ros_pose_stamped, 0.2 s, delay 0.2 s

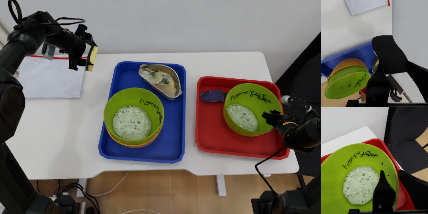R 322 -430 132, 64 -27 -72, -46 -88 -8, 41. L 503 252 278, 36 -28 -89, 88 -23 42, 55. Camera 7 17 849, 45 -1 -89, -1 -100 0
right_pose: {position: {x: 0.3221, y: -0.4300, z: 0.1322}, orientation: {x: 0.897, y: -0.235, z: 0.371, w: 0.055}}
right_gripper: {position: 0.0411}
left_pose: {position: {x: 0.5028, y: 0.2523, z: 0.2777}, orientation: {x: 0.781, y: 0.578, z: 0.061, w: 0.226}}
left_gripper: {position: 0.0551}

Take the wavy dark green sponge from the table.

right_pose: {position: {x: 0.3079, y: -0.4345, z: 0.1493}, orientation: {x: 0.897, y: -0.267, z: 0.347, w: 0.056}}
right_gripper: {position: 0.0420}
left_pose: {position: {x: 0.5026, y: 0.2526, z: 0.2787}, orientation: {x: 0.781, y: 0.578, z: 0.062, w: 0.227}}
left_gripper: {position: 0.0179}
